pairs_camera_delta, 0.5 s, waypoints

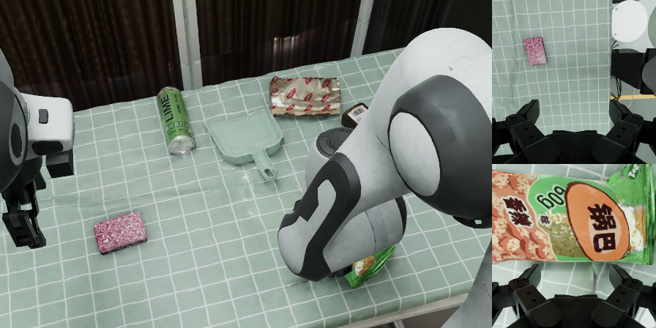R 132 163 1114, 0 59 81, 52 69 -50, 85. L -280 66 822, 1 59 81, 19 79 -58, 85. Camera 1019, 0 -59 -81

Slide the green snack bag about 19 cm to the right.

R: position x=+74 y=-26 z=+17 rotation rx=+0.3 ry=+11.7 rz=+16.2
